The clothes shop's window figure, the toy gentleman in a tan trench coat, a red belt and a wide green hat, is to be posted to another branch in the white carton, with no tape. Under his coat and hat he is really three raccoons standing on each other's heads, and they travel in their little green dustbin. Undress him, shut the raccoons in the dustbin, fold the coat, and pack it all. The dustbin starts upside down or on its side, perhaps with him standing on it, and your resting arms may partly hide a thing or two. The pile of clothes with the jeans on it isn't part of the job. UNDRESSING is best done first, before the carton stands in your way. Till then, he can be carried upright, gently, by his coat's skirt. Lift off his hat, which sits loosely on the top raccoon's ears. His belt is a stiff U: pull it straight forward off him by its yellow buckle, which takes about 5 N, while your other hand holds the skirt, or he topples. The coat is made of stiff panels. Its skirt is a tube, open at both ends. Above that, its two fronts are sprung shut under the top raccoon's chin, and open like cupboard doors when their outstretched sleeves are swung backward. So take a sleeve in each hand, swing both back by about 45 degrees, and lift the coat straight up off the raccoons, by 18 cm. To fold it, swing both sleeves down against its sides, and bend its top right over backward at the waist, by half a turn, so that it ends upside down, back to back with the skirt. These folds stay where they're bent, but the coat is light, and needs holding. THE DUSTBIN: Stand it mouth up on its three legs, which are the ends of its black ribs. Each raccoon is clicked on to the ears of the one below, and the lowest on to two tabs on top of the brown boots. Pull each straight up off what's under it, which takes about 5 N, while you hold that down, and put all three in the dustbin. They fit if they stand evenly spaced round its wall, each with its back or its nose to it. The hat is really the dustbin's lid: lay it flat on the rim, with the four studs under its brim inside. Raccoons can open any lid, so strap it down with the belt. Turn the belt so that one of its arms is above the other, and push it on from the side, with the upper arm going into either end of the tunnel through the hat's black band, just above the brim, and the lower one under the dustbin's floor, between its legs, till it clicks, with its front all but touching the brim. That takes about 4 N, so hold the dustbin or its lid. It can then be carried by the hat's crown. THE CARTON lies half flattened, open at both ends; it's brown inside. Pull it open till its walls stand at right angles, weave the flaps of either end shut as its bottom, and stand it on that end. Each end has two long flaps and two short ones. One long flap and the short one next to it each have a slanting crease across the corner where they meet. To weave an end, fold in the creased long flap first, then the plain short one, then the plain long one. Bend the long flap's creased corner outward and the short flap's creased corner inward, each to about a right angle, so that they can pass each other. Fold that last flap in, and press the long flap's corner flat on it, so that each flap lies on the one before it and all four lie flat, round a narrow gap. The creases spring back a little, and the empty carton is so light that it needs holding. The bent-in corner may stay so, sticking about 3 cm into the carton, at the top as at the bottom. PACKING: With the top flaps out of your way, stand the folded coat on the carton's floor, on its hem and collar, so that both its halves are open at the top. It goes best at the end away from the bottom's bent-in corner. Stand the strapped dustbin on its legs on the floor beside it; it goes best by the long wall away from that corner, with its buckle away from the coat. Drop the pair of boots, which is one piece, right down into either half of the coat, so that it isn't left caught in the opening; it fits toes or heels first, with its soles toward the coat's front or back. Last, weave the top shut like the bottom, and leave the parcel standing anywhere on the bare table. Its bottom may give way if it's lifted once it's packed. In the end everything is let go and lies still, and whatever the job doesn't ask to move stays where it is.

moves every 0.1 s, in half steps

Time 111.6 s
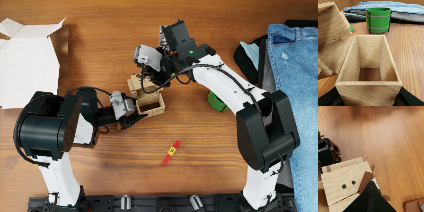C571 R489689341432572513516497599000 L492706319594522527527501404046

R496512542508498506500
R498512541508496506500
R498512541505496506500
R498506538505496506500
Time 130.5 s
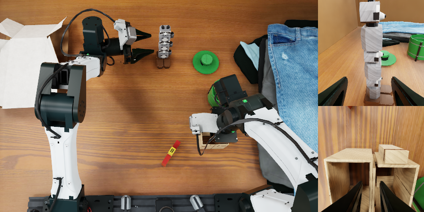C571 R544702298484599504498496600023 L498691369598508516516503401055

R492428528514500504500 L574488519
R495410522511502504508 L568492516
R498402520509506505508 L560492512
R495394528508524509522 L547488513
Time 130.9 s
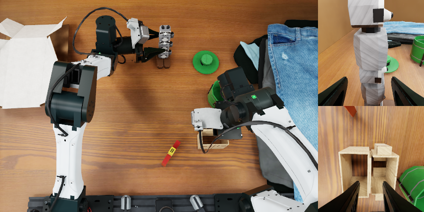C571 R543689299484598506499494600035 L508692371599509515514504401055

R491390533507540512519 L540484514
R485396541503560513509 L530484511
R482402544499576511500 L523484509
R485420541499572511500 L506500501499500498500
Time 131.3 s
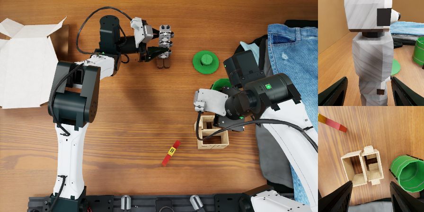C571 R542675303481598511521493597049 L510692372598509515515503401055

R490438537498566510500 L491514492493502498500
R494464524497544505500 L494514490493502498500
R494478518498526501500 L498510488494504499500
R501502504495514497500 L499504493494502499494
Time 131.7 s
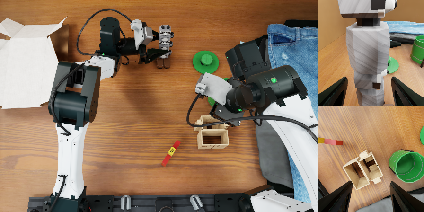C571 R541668306480597515546496589049 L510694371599509514514502401055

R505518496491508495500 L499500496497502500494
R506516498493504495500 L500500497499500498488
R506516498493502495500 L500498497499500498488
R506514498493502495500 L500498497499500498488
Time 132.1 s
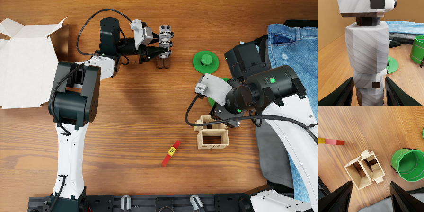C571 R541669305481597513548497588049 L510694370599509514514502401037

R504512499495502494500 L500500497497500500488
R504512499495502494500 L500500497497500500488
R504512499495502494500 L500500497497500500488
R506512501495502494500 L499500498497500500488
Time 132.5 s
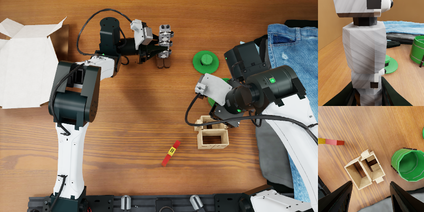C571 R540669305481597513548498588049 L510694370599509514514502401027

R506512501495500494500 L500500497497500500488
R506508501 L499500498497500500494
R506506501 L499500498497500500494
R504506502 L499500498497500500494
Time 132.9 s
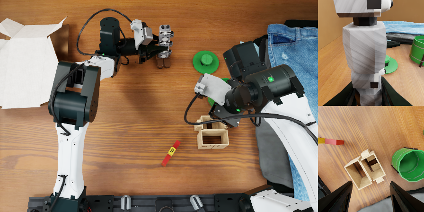C571 R541670305481597512548498588049 L510694370599509513513501401027

R504506502 L499500498497500500504
R506506501
R506506501
R504506502
R506506501
R506506501
R506506501
R504506502
R506506501 L500476500502500499500
R504504502 L500452500504500499500
R503504500 L514436491504496499500
R503504500 L527420483506492498500
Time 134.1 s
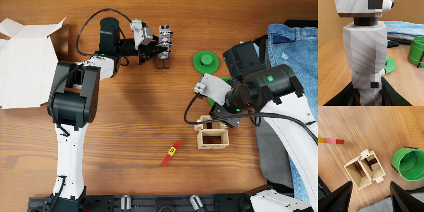C571 R541670305482598512548498588049 L509694369598510514515497401027

R503504500 L530418462510486497500
R503504500 L529416444515482496500
R503504500 L535418426516478494500
R503504500 L535420421516476494500
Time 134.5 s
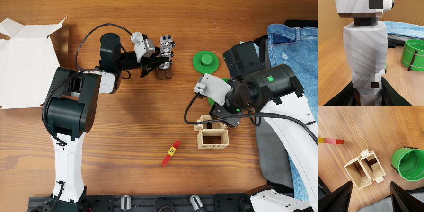C571 R541670305482598512548498588049 L511692357597510523524496403027

R503504500 L531426422516472494500
L527430426516470494500
L525432430516468494500
L523434434516468492500
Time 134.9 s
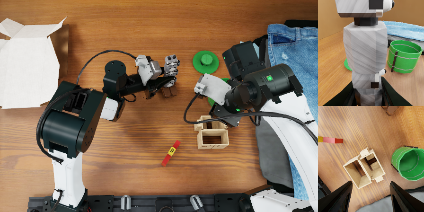C571 R541670305483598512548498587049 L514691341593511534535496406027

R489476517504506502500 L520436452516472492500
R474450535508512504500 L516442469516474492500
R449422564509528505500 L509464492515480493500
R431406583511542507500 L508480506513486494500
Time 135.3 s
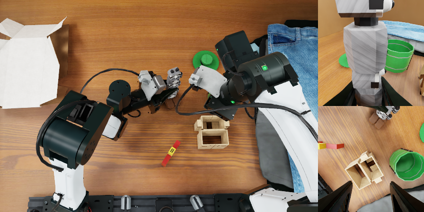C571 R536664310484598512552498585049 L515691333590511543543497410027

R416420596508558506500 L510484515513492494500
R411436603506570508500 L513496513512494495500
R410462604505576509500 L516492513512496495500
R411482606505580509500 L517480514513498494500
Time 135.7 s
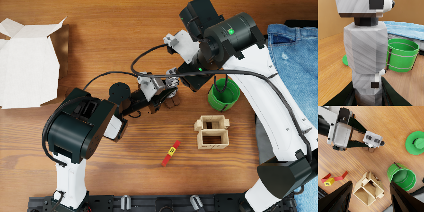C571 R520657325487598517574499567049 L515694334589510545546498411027

R433494582505568509500 L517480511512498495500
R452500564506554508500 L517480511510498497500
R482502531504536505500 L508490506509500498500
R497506513500524500500 L501498504507502502500
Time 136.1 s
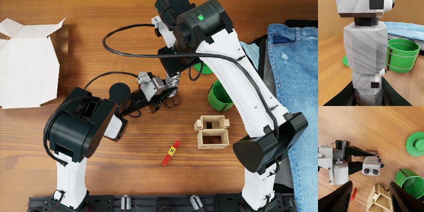C571 R513660333490598518588500548049 L515694334589509545546498411027

R502502506500514500500 L501498504507502502500
R502500506502508499500 L504496502507502502500
R499500506 L505496503506500501500
R499500506 L505496503506500501500
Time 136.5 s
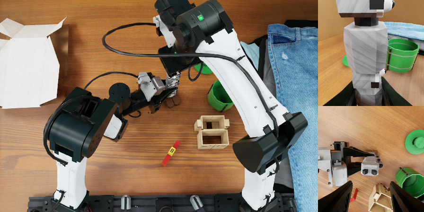C571 R513660333491598518589499546049 L515694334589509545545499411027

R499500506 L505496503506500501500
R499500506 L505496503506500501500
R499500506 L505496503
R499500506 L505496503506500501500
R498498504 L504496505
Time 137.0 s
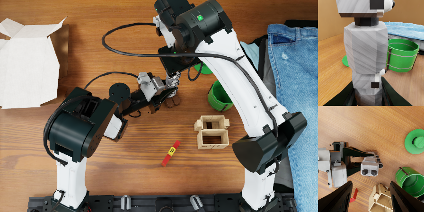C571 R513661333492598518589499545049 L515694334589509545545499411027

R498498504 L504496505
R498498504 L505496503
R498498504 L505496503
R498498504 L504496505
R497494503507502505500 L504496505
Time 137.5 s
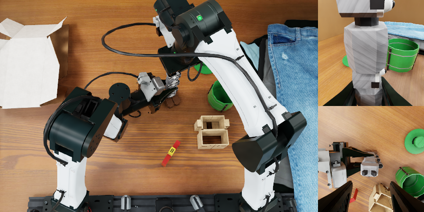C571 R513661333492598518589499545049 L515694334589509545545499411027

R497490503511502507500 L504496505
R496510495508504506500 L504496505
R500518487508504506500 L504496505
R501518489507504505500 L503496503
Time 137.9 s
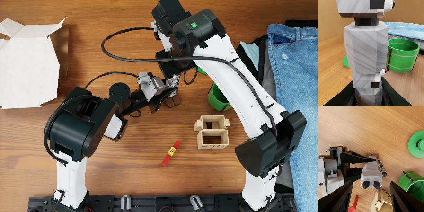C571 R512668334491598520590499543049 L515694335589509545545500411027

R504516492505502503500 L503496503
R503506497505502503500 L503498500
R503498497505502503500 L503498500
R503496495504500502500 L503496500
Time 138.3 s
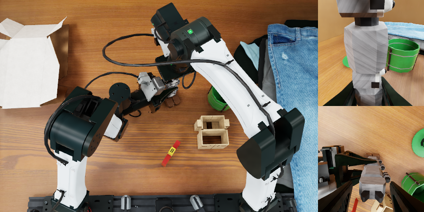C571 R512673334492598519591499542049 L515694335589508545545500411027

R505502493500500500500 L503496500
R505496493 L501498502
R503492495 L501496502
R503492495 L503496500
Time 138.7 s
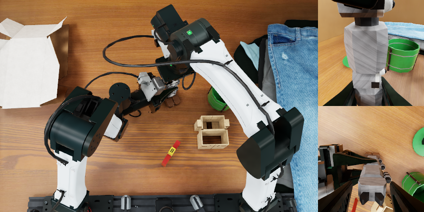C571 R512674334492598518591499542049 L515694335589508545545500411027

R502490496 L503496500
R502488496 L503496500
R502488496 L503496500
R503488497 L503498500
R503488497 L501496502
R500488497
R503488497
R500488497
R502488496
R502488499
R503488497503500503494
R503488497503500503494
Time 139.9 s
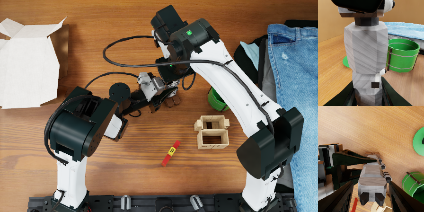C571 R512675334493598518591499542046 L515694335589508545545500411027

R502488499503500503488
R503488497503500503488
R502488499503500503488
R500488497503500503488
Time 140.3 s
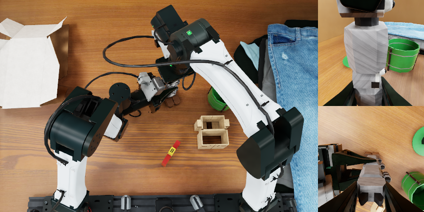C571 R512675334493598518591499542032 L515694335589508545545500411027

R500488497503500503488
R500488497503500503494
R500488497503500503494
R500488497503500503494
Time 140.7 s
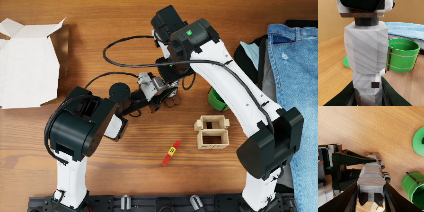C571 R512675334493598518591499542032 L515694335589508545545501411027

R500488497503500503504
R500488497
R500488497
R500488497 L500498503
R500488497 L500500503
R495470504507500505500 L498506501498498501500
R493452511509500508500 L498510501497498503500
R493442511509500508500 L496516501494496502500
R492430512512500508500 L494524502493496504500
R495428512511500507500 L493526501491496505500
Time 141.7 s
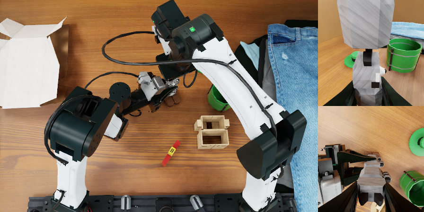C571 R512669334492598520591499542032 L515694335589509546546501411027

R499434508507500505500 L495526497491496505500
R496436511505500506500 L498506501497498500500
R496448514504500505500 L501486504503498497500
R494474515 L505466512509500495500
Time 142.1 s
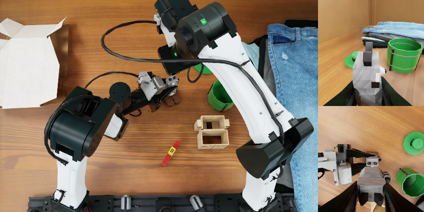C571 R513657333490597524591499542032 L515693336588509546546501411027

R496500517 L508446516516502492500
R498526507493500498500 L510446512516504492500
R498538501489500493500 L509452505513504494500
R500536500489500493500 L501490489502504499500
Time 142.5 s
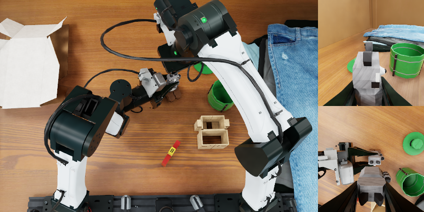C571 R513657333490597523591499542032 L516691338588506547547503412027

R500532503491500495500 L495522478491504502500
R498532501492500496500 L495520478491504502500
R498532501492500496500 L496518480493504504500
R497528503492500496500 L499512483496504501500
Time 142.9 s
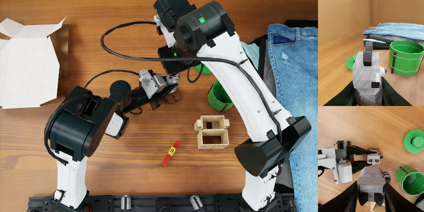C571 R513658333491597522591499542032 L515692337588508546546502411027

R495520507 L499508483
R495518507 L498506486
R495518507 L498506486
R495518507 L498504486
R495518507 L500504484
R495518507 L500504484
R495518507 L500504484
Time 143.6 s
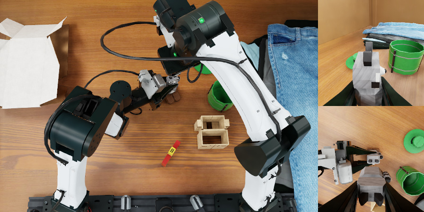C571 R513659333492597521591499542032 L515693337588508546546502411027

R495516507 L498504486
R497508505 L498504486
R498498504 L500504487
R500494503 L501504489
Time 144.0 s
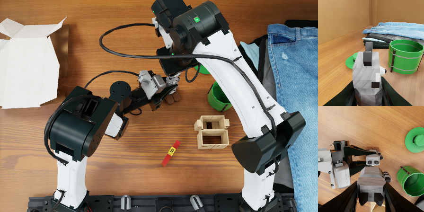C571 R513661333493598519591498542032 L515693336588508546546502411027

R500494503 L501504489
R500494503 L501504489
R500494503 L499504490
R500494503 L499504490
R500494503 L499504490
R500494503 L501504489
R500494503 L501504489
R498496501 L502504490
R498496501 L501504492
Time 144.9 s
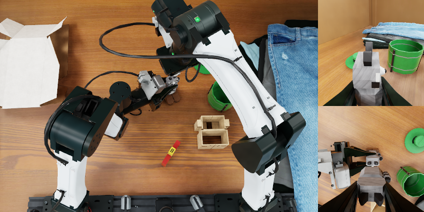C571 R513661333493598519591499542032 L515693336588508546546502411027

L501504492
L501504492
R526486507504504505500 L502504490497504500528
R551476512508506509500 L501504492497504500528
R595490507505512509500 L501506492497502500516
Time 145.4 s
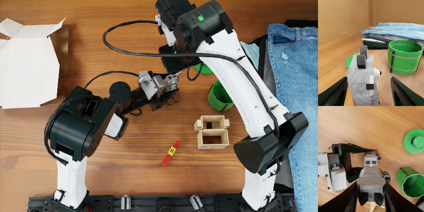C571 R516661335491597520592500539032 L515693336588507546546502411054

R635504499504518507500 L501506492
R651532494502520506500 L499508493
R651558494501518502500 L498510494494502502500
R636580491498514501500 L498512494
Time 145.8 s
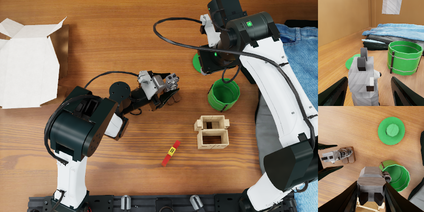C571 R540668337492597524597502524032 L515692336589507546546503411055

R622590490497512500500 L499512493
R582568486 L495520491
R552542485498500501500 L492530491495500504500
R520524483499496498500 L491540505495496507500
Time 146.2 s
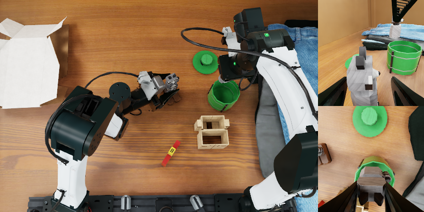C571 R554680337495598521598501518032 L515693336589507546546503411055

R505522481495496494500 L490550519495492509500
R502514480495496494500 L505550519495494509500
R504508486498498494500 L520546517498496510500
R504508486 L517538514496498508500
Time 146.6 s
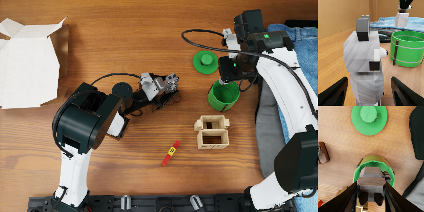C571 R554681336495598521598501518032 L516700337588511547547503412055

R504508486 L513532510498498507500
R504508486 L496532498492498506500
R504508486 L481538487488500507500
R504508486 L481534487490500506500
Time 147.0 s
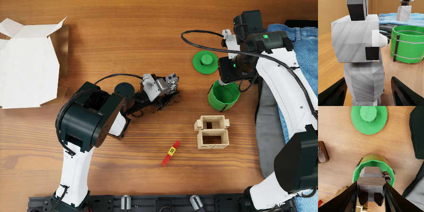C571 R554682336495598520598501518032 L516702337588513546546503412055

R503506487 L487530487490500506500
R502500493 L489522493493500504500
R502496496 L491520495493500504500
R502492499 L491520495493500504500
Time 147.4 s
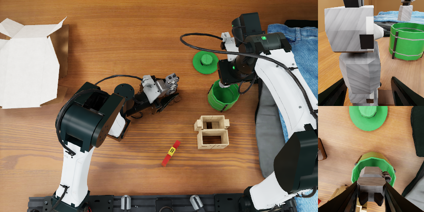C571 R554683335497598518598500518032 L516703336588515546546502411055

R502492499 L491520495493500504500
R500492500 L491520495493500504500
R500492500 L491520495493500504500
R500492500 L492514496
R500492500 L493510498
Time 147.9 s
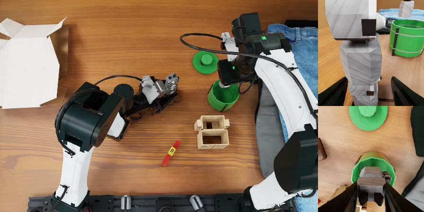C571 R554683335497598518598500518032 L515705336587517546546501411055

R500492500 L496506498
R500492500 L499506498
R500494500 L499506498
R500496500 L499506498
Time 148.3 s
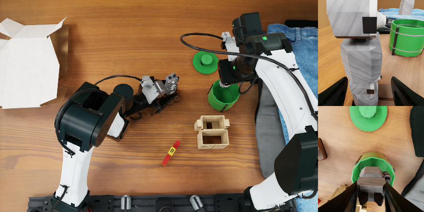C571 R555683335497598519598500518032 L515705336587517546546501411055

L499506498
L499504498
L499504498
L499504498
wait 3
R501504504501502502500 L497500505502496499500
R502508509504502502500 L493496511502492499500
R505522509504506502500 L492496515502490499500
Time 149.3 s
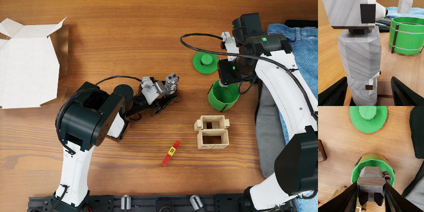C571 R554684335496598521598500519032 L514706335587518546546500411055

R509532505501510502500 L489494517500488497500
R510542502498512501500 L489494517500490497500
R511544504498514501500 L492494515500490497500
R511548504496514501500 L497496505500496497494
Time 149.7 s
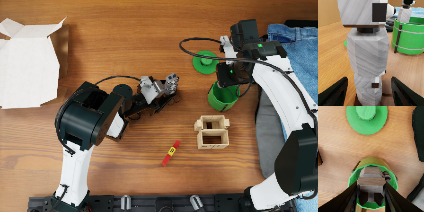C571 R554688336496597523598499518032 L513706336586518547548500412055

R510550502496512501500 L503498497500502500494
R505554503496510501500 L503498497500502500488
R504558502493508501500 L503498500502502499488
R506556501492508499500 L503496500502500499488
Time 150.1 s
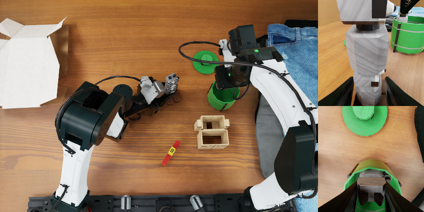C571 R555694337497597525599499516032 L513707336586518547548500412037

R506554501492506499500 L503496500502500499488
R506546501492506499500 L501492502502500499488
R506540501492506499500 L501492502502500499488
R505534496490506501500 L501492502502500499488
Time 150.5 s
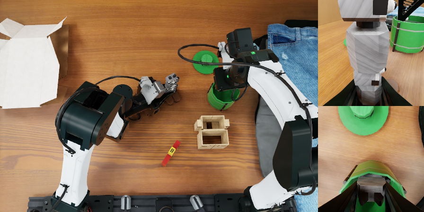C571 R555697337497597524599499515032 L513707336586518547548500412027

R502530490490506501500 L501492502502500499494
R502528490490506501500 L501492502502500499494
R502526493490506501500 L501492502502500499494
R502522496493506501500 L501492502502500499504
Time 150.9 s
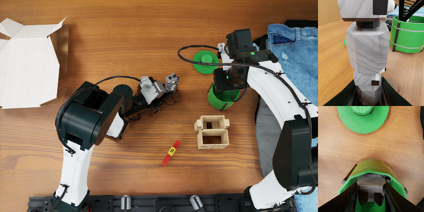C571 R555698337497597523599499515032 L513707336586518547548500412027

R502522496493506501500 L501494502
R502522496492506499500 L501494502
R502522496493506501500 L501494502
R502522496493506501500 L501494502
R502522496493504501500 L501494502
R502522496493504501500 L501494502
R502522496493504501500 L501494502
R502522496493504501500 L501494502
R500522497493504501500 L501494502
R500520497493504501500 L501494502
R502514499496504501500 L501494502
R502508499 L501494502
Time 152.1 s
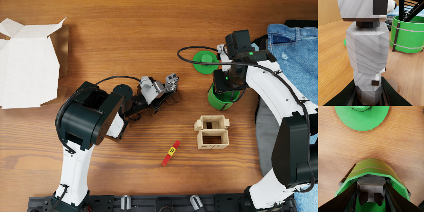C571 R555700336498598521599499515032 L513707336586518547548500412027

R500506500 L501494502
R500506500 L501494502
R500506500 L501494502
R500506500 L501494502
R500506500 L501494502
R500506500 L501494502
R500506500 L501496502
R500506500 L501496502
R500504500 L501496502
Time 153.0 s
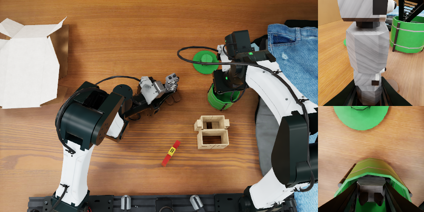C571 R555701336498598520599500514032 L513707336586518547548500412027

L501496502
L501496502
L501496502
R499496508 L501496502
R498492517506500501500 L501496502
R496482529510500502500 L501496502
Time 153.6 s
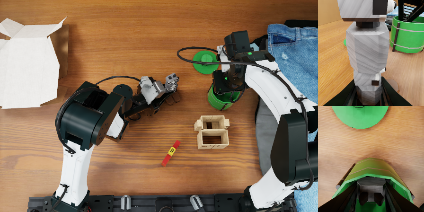C571 R555702336498598519599500513032 L513707336586518547548500412027

R494472539514500501500 L501496502
R494470539514500501500 L501496502
R494472536513500503500 L501496502
R497492513503500500500
